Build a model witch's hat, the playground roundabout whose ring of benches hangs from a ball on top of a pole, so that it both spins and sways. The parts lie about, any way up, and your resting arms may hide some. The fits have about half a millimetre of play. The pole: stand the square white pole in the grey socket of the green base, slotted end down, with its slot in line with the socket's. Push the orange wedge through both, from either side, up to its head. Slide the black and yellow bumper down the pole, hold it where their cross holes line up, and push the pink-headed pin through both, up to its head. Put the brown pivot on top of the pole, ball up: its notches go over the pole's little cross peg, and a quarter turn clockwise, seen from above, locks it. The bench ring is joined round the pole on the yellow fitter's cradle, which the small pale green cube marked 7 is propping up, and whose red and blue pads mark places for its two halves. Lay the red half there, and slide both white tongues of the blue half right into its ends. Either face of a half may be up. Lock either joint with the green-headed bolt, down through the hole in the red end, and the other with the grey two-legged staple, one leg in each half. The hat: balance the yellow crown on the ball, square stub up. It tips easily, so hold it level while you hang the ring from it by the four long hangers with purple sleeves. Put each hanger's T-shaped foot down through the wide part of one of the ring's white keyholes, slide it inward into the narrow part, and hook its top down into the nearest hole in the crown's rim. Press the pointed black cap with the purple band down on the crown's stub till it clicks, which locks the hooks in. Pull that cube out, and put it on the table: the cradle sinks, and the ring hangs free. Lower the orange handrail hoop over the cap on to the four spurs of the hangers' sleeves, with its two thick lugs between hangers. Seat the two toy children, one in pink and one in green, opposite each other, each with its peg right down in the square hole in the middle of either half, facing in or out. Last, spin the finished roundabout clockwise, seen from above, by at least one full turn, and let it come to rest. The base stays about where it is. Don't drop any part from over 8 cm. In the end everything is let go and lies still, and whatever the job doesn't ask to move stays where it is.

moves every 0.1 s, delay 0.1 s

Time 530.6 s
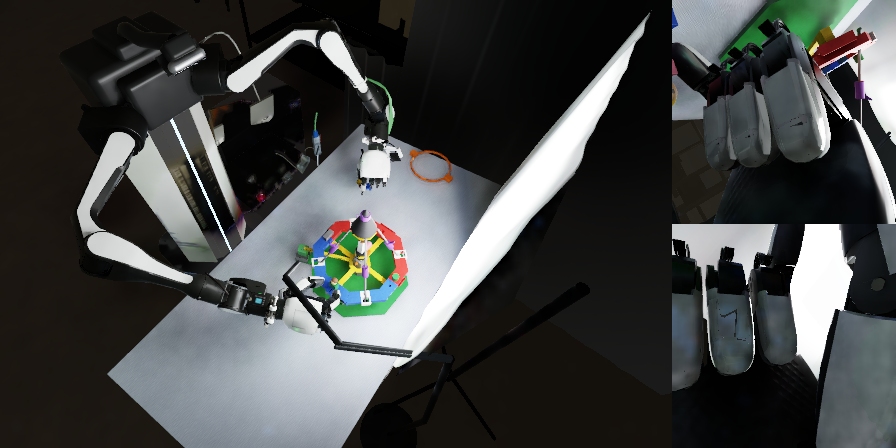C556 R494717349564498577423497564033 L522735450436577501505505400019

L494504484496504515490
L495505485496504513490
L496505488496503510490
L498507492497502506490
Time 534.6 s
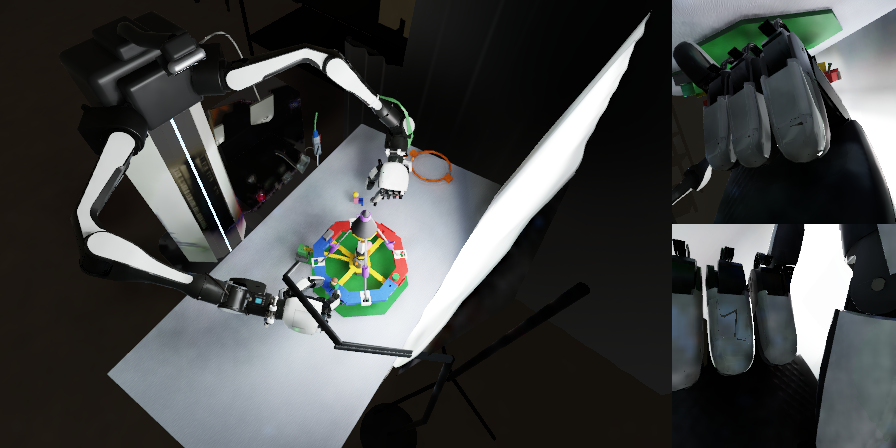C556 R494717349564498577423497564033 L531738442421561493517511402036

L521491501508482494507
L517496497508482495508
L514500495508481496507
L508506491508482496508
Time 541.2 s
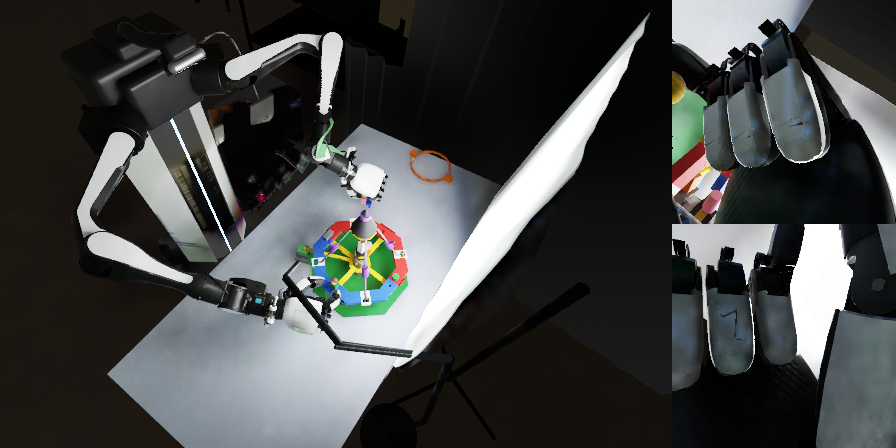C556 R494717349564498577423497564033 L525733435498598480595496469014

L528485485499519499490
L531485485499518499490
L533486484498518500490
L536487484498517500490
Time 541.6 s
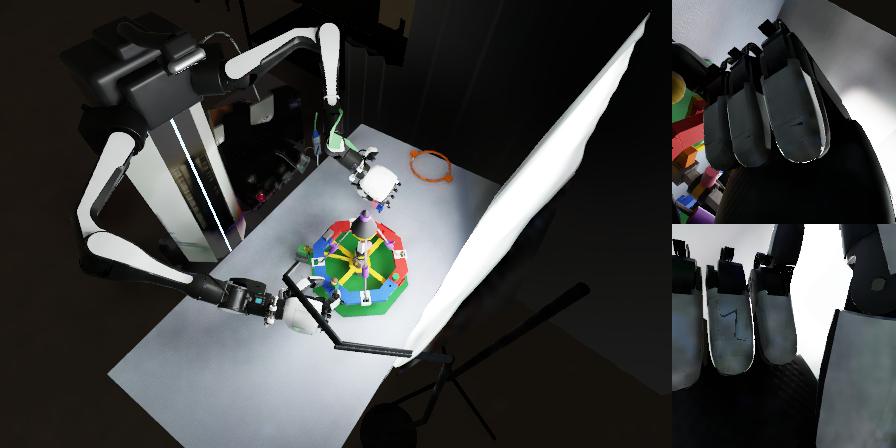C556 R494717349564498577423497564033 L534728427492598479582495444014

L527491491499511500490
L520494493499508500490
L516497491499509501490
L516497488500510501490
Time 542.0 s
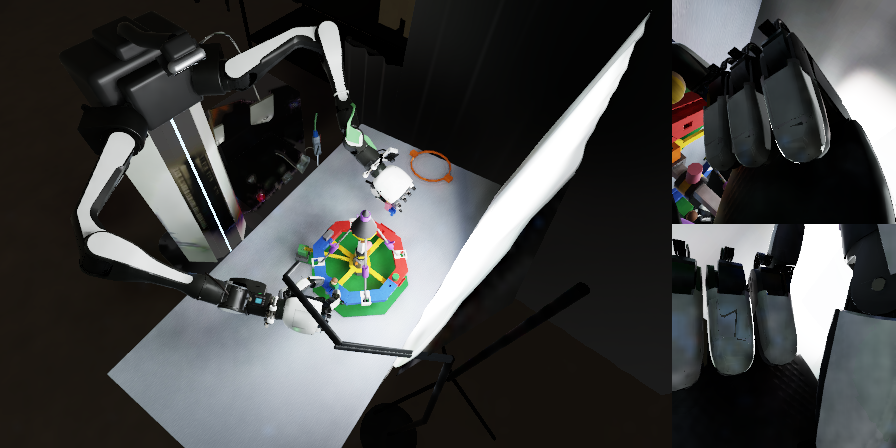C556 R494717349564498577423497564033 L543725423489597480572494431014

L518497489500510501490
L516496485499514502490
L517495486500518502490
L514493489501519501490
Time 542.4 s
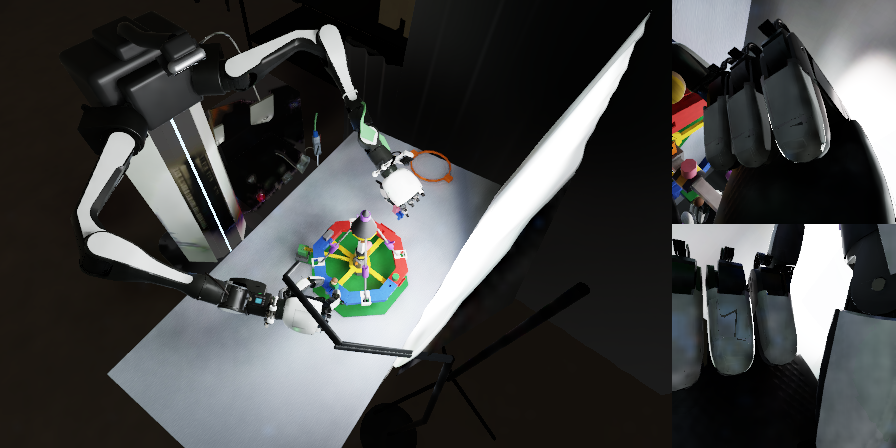C556 R494717349564498577423497564033 L549723418484597482558495419014

L509492491501519500490
L501491492500519501490
L496490493500519502490
L494489496501520501490
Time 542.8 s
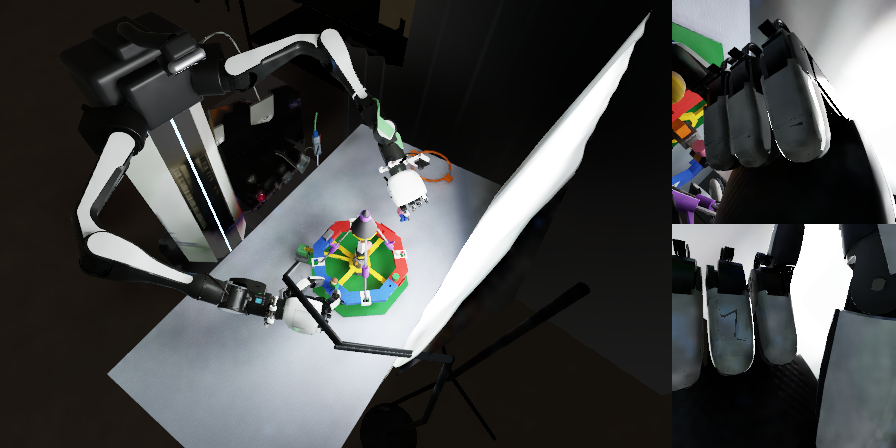C556 R494717349564498577423497564033 L551720414479597489534497406014

L493488497500520500490
L491487498500520500490
L490488499501519501490
L490488499501520501490
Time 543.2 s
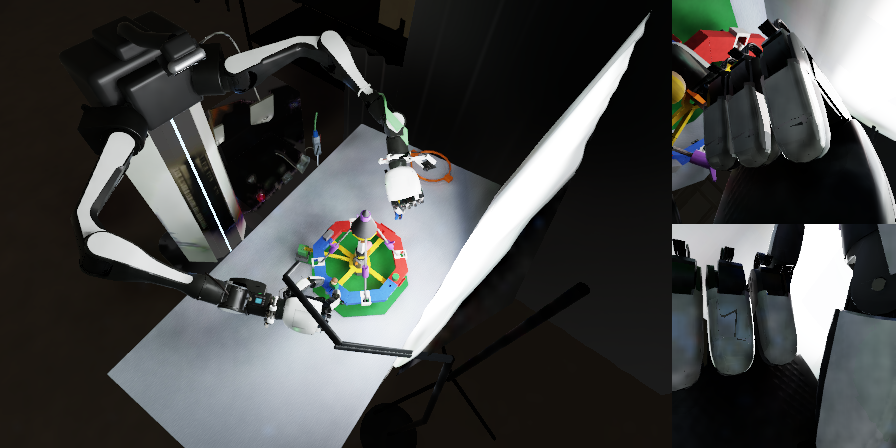C556 R494717349564498577423497564033 L548715413477597496507498400014

L491489499500520500490
L491491496500520500490
L491494494501519500490
L491496489501520499490
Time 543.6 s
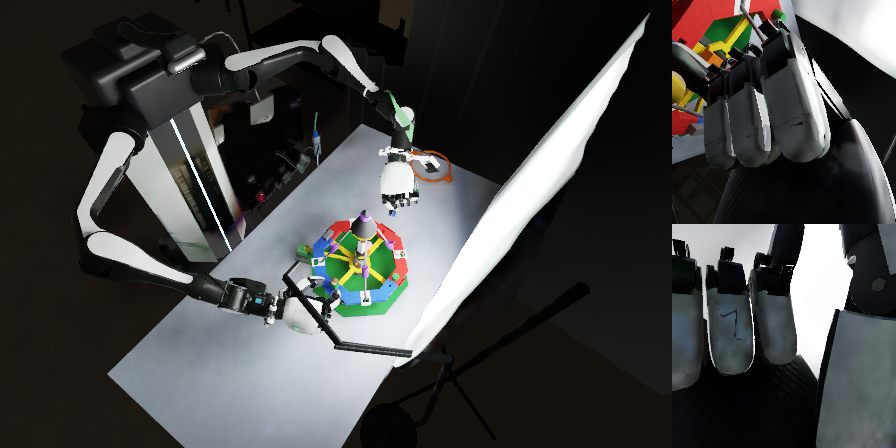C556 R494717349564498577423497564033 L544711413477597504480499402014

L490498484500520499490
L489500478500520498490
L489503474500520498490
L492502481499512499490
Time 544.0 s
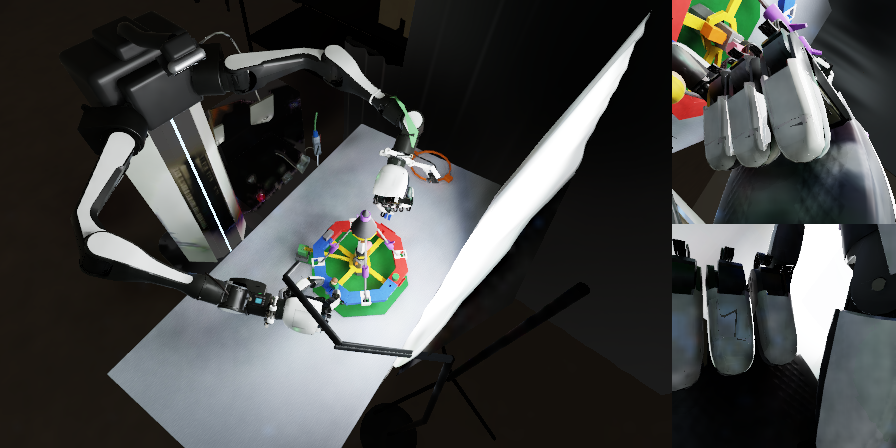C556 R494717349564498577423497564033 L541711408483598509454500411014

L492504483499509500490
L492505485500509499490
L493505486500508499490
L495504490500506499490
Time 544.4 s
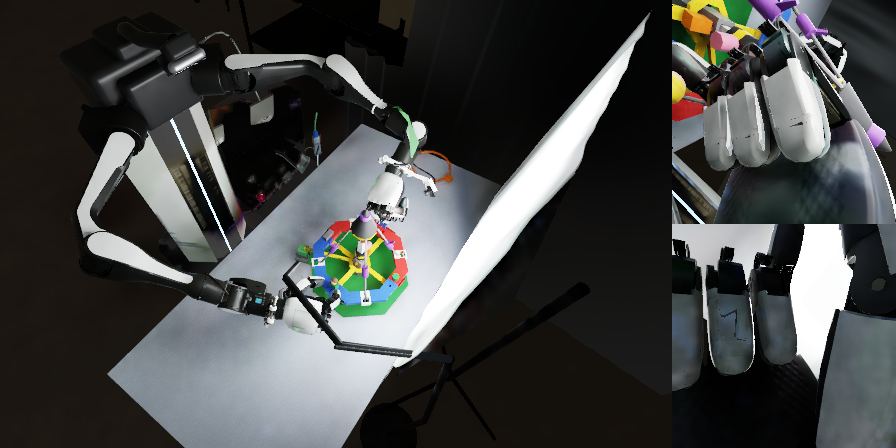C556 R494717349564498577423497564033 L538712401486598510442500419014

L495506493500504500490
L497508496
L498509498500502500490
L498508498
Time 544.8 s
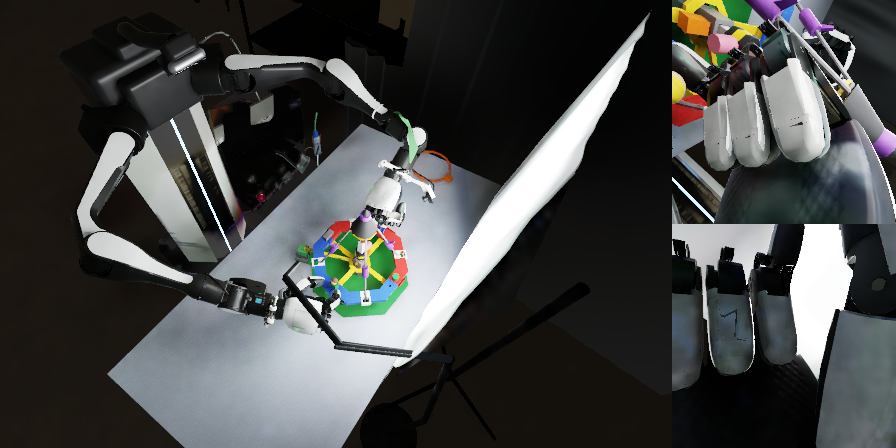C556 R494717349564498577423497564033 L537714399487599510438500422014

L498508497
L498507497500501501490
L499505498
L499503500
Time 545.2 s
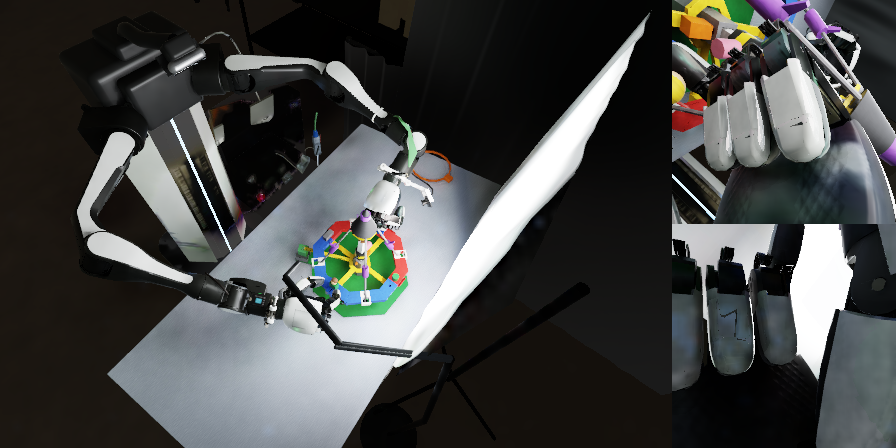C556 R494717349564498577423497564033 L536716398487599510437500423014

L500501500
hold
R498486495503503498509
R496472489505506496509
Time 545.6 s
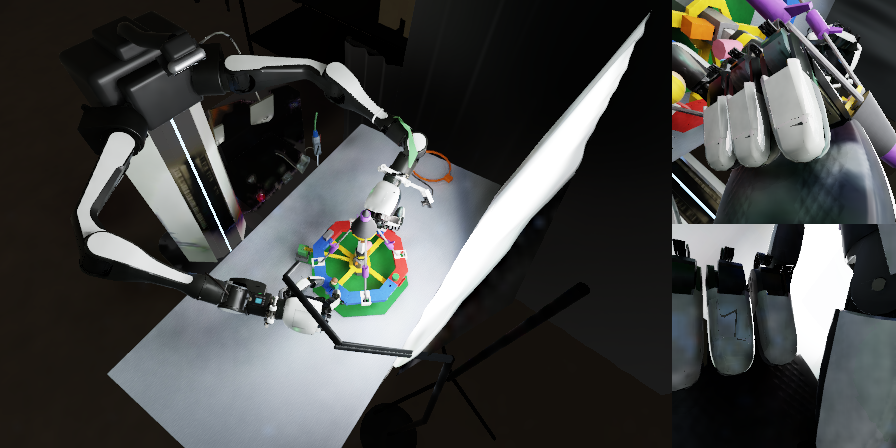C556 R494717349564497577423497564034 L536717398487599510437500423014

R496475490504505496507
R495471492505505495511
R493466497508505495511
R493464500509505494509
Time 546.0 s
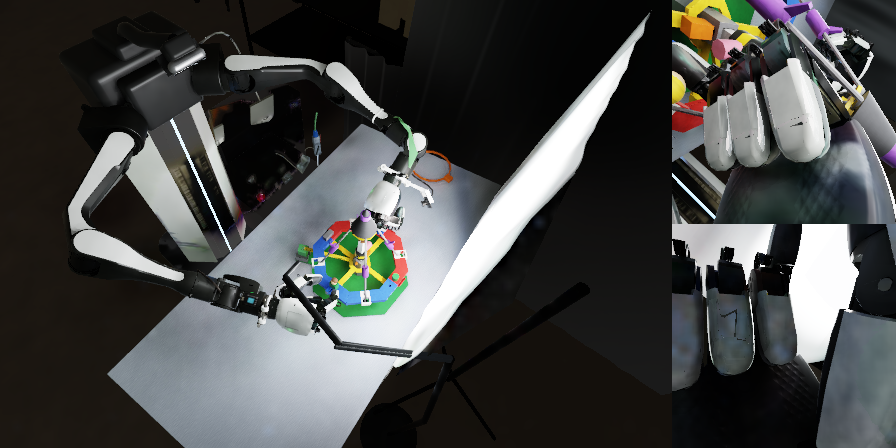C556 R493707347569488572428495569040 L536717398487599510436499423014

R493464506511504494510
R494464513512502494509
R495469516511500494507
R497472521511499494508
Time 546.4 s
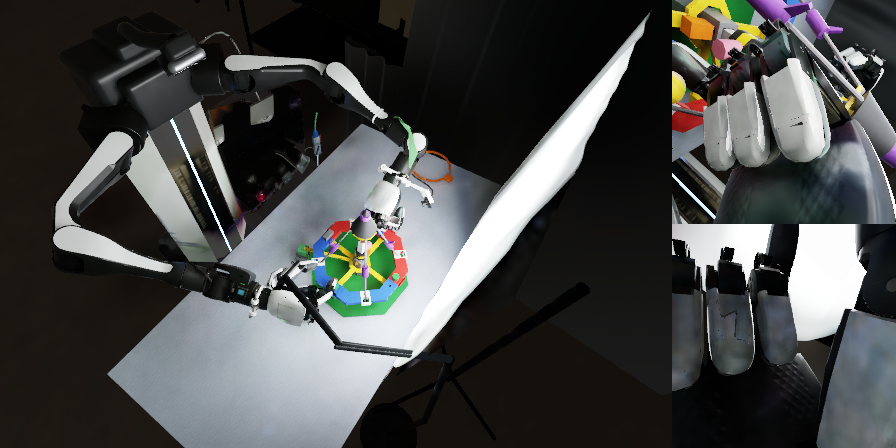C556 R491695350570473565430490571046 L536717398487599510436499423014

R497473525513498495507
R498475526512497495506
R498476529511496495507
R498477531512496496506
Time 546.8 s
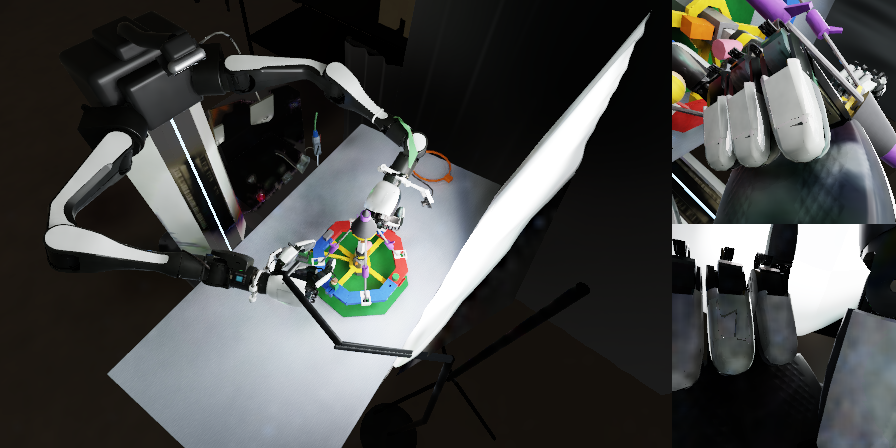C556 R490685359567458562428484567049 L536717398487599510436499423014

R499478530512496496506
R499478531512495496506
R499478533512494496506
R498479533511494496505
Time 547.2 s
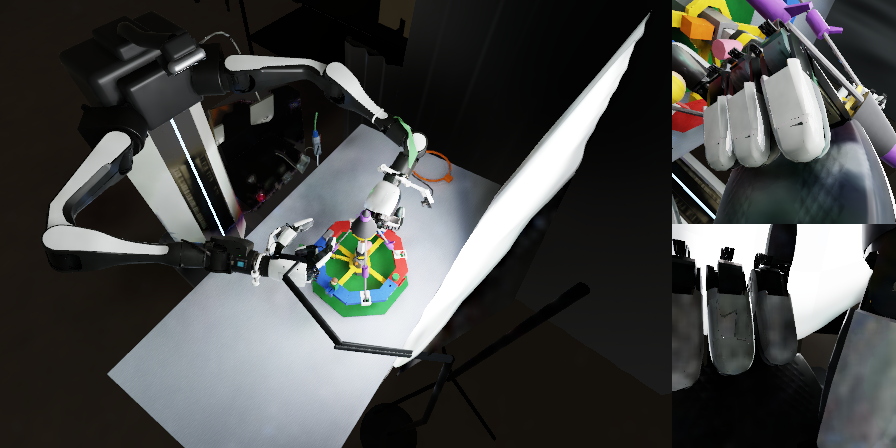C556 R490678369561445557423477560051 L536717398487599510436499423014

R498479534512494497506
R498478534514493497506
R498480531512494497506
R498481531511494497506
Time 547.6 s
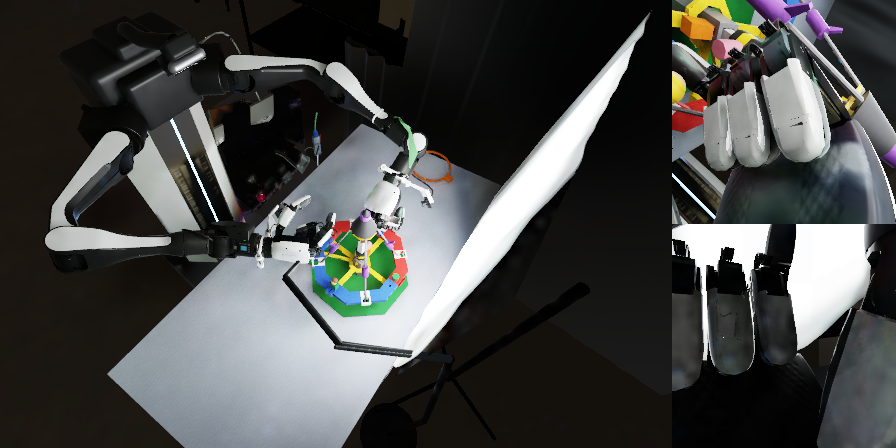C556 R489670381555433550418471550053 L536717398487599510436499423014

R498479533513493497506
R499482529511493498505
R499482530512493499506
R500479532514493499506
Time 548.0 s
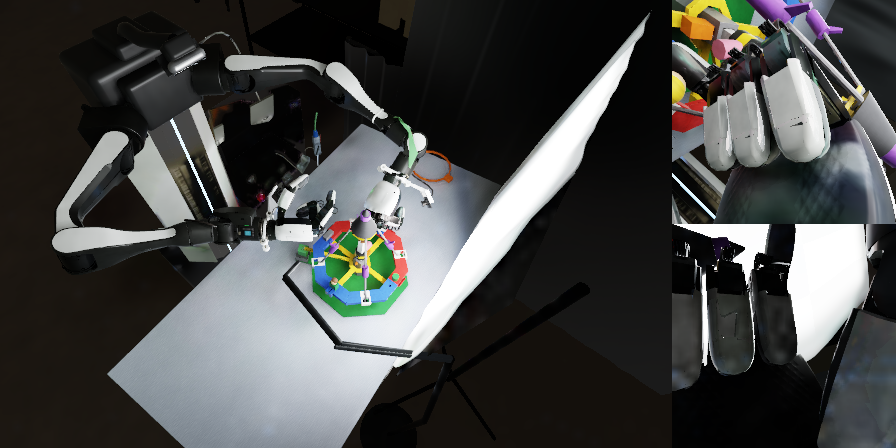C556 R489663391549424543414467539054 L536717398487599510436499423013

R499483526511494499506
R501482529512493499507
R505480530516492500506
R513480532518492501508
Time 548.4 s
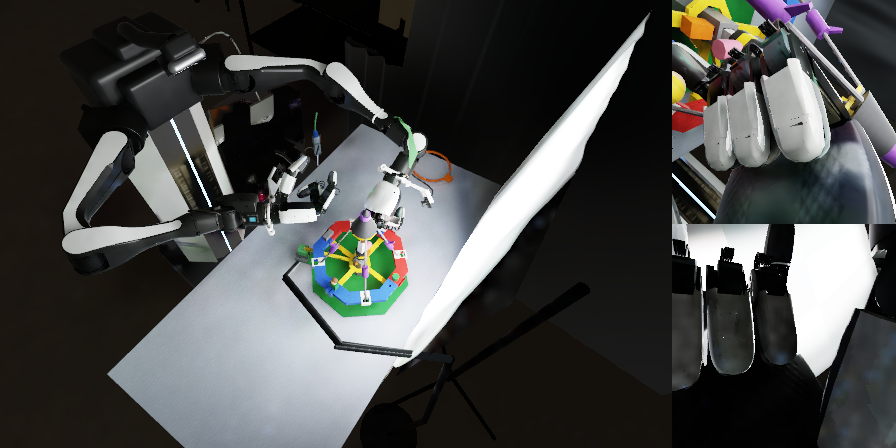C556 R490657400546417532412461526057 L536717398487599510436499423013

R519483532517493503507
R526493530515494505511
R529502529512496506510
R526506526509497506508
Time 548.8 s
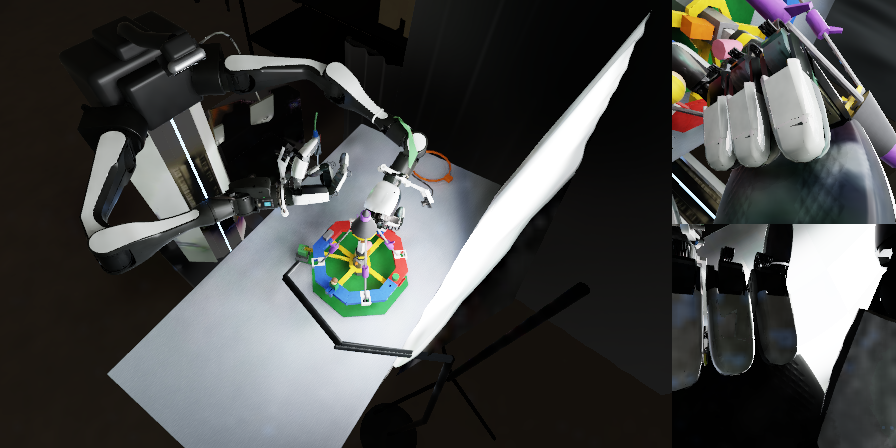C556 R497652409549414515413452510062 L536717398487599510436499423013

R518514529509496506511
R513521531509496507510
R511527533509497508508
R513532529511498509509
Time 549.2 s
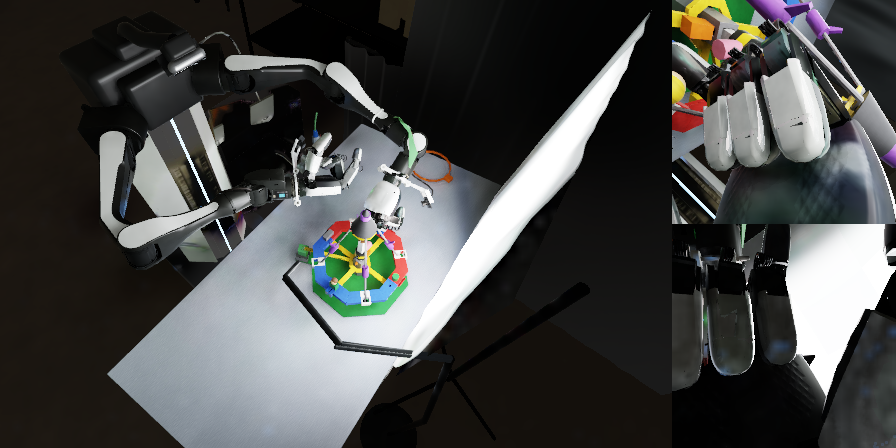C556 R504657417555417506417445501068 L536717398487599510436499423014

R515533525512499509509
R513528520510500507507
R516529515509501507508
R520531510510503508508
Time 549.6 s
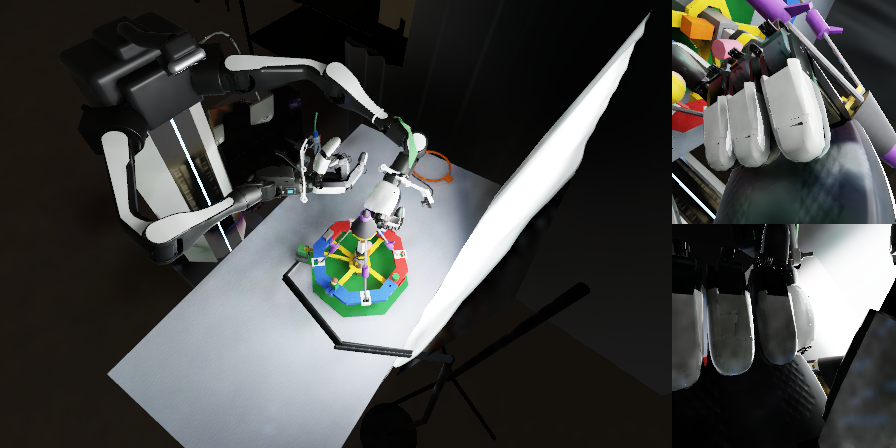C556 R510668424563423493423437491073 L536717398487599510436499423014

R520530508509504507507
R520531506509505506508
R521532505509505507507
R521533504509505507506
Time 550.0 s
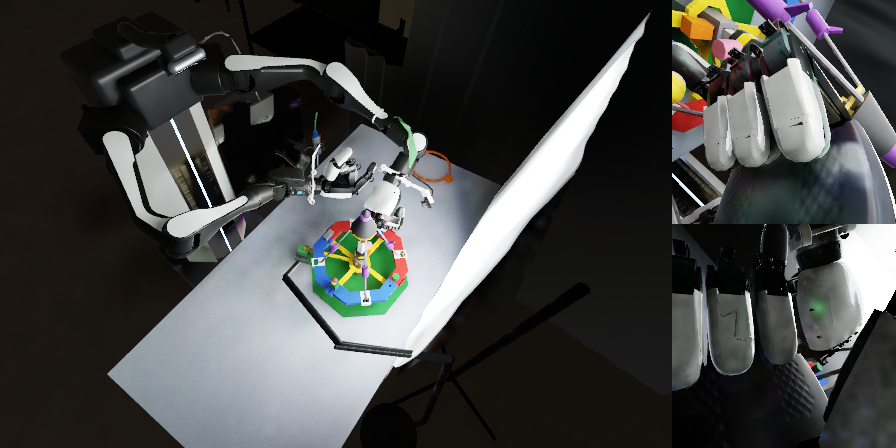C556 R518678424569431478428432487077 L536717398487599510436499423014

R520533502509506506507
R519535501508507506507
R518535501507507507506
R517536500508508507508
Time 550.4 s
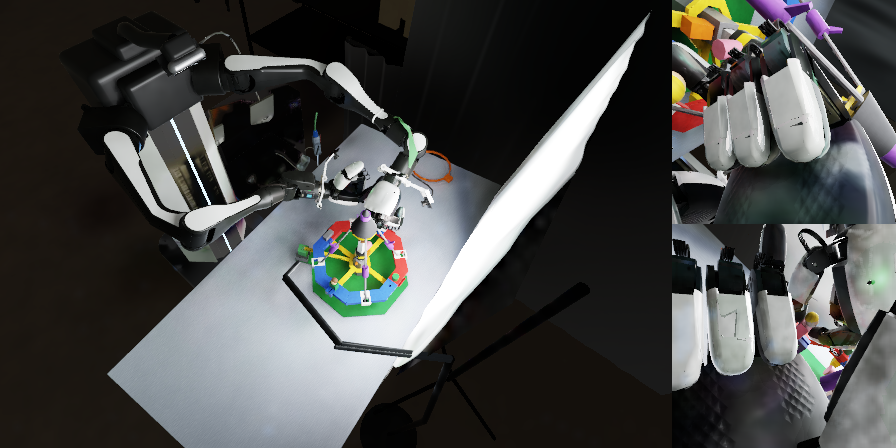C556 R525690423571440463432428485081 L536717398487599510436499423014

R516535500508508506508
R514532500507507505507
R509523502504504503505
R506519502503504503509
